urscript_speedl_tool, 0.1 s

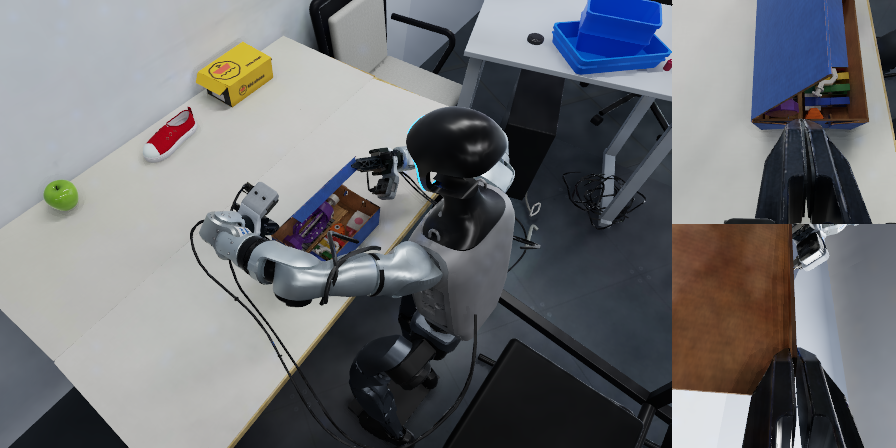R 45 765 724, -79 -35 -49, 59 -65 -48, 2. L -123 767 554, 45 71 54, 78 -1 -63, 0. Camera 958, 0 81 59, 100 0 0

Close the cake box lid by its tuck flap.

speedl(in_tool([0.072, 0.025, -0.035, -0.24, 0.11, -0.49]), a=5) # right
rq_move(255) # right
speedl(in_tool([0.000, 0.000, 0.000, 0.00, 0.00, 0.00]), a=5) # left
rq_move(255) # left
